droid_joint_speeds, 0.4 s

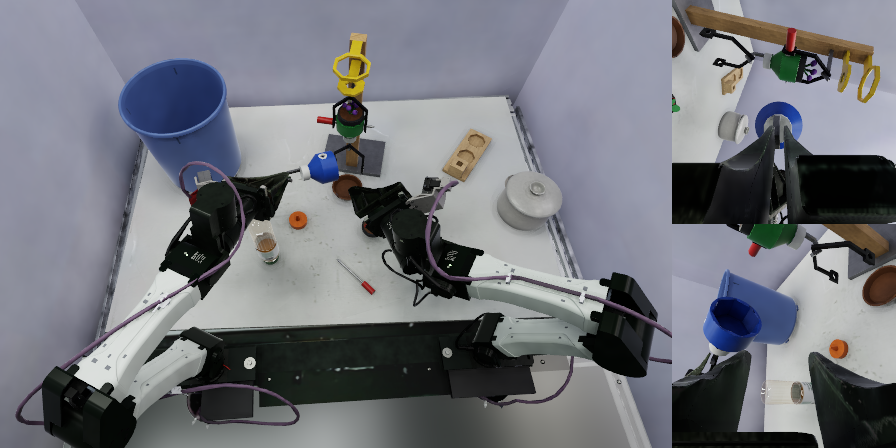R joints 58 65 40 12 42 70, 273 -39 258, 95 26 -16, -1 -51 -86, 53. L joints -29 53 41 -1 -4 -98, 304 118 291, 89 -38 -24, 26 0 97, 6. Camera -158 35 957, 47 -2 -88, -5 -100 0

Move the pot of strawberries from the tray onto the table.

[0.02, 0.01, -0.07, 0.38, -0.01, -0.02, 0.42, -0.27, 0.22, -0.15, 0.58, -0.20, -0.12, 1.00]
